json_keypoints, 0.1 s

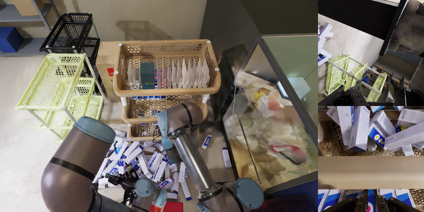R 535 -76 -244, 70 0 -71, 0 100 -1, 12. L 118 238 37, 41 87 -27, -29 41 87, 60. Camera -114 -22 1028, 56 0 -83, -1 -100 -1
{"right": {"points": [450.7, -75.3, -158.4, 535.0, -91.9, -243.8, 534.9, -59.6, -244.1]}, "left": {"points": [68.7, 133.7, 69.9, 106.8, 254.2, 71.5, 129.6, 221.7, 2.5]}}

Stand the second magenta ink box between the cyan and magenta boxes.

{"right": {"points": [467.4, -75.8, -161.6, 552.9, -92.4, -245.7, 552.8, -60.3, -246.1]}, "left": {"points": [68.8, 133.7, 69.8, 106.9, 254.2, 71.4, 129.6, 221.7, 2.5]}}
